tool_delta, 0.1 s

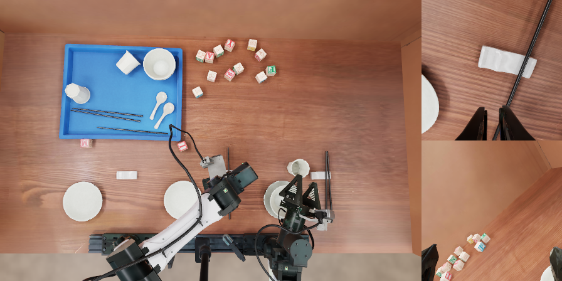R 305 739 -67, 35 -1 94, 73 63 -26, 91. L 53 845 -70, 2 100 6, 96 -4 26, 11. Camera 940, 3 100 8, 100 -3 0

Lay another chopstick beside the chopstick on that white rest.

R500500500500500500500 L530463488499502482499
